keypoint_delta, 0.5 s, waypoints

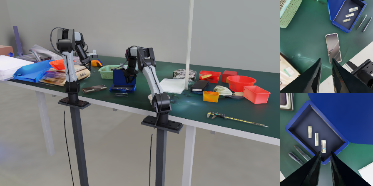R -86 484 1512, -19 96 22, 78 1 63, 26. L -381 394 1564, 34 93 13, 38 -2 -92, 28. Camera 559, 0 36 93, 100 1 0

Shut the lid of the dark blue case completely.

R578453480487497499489497511 L563502532497500504516496491
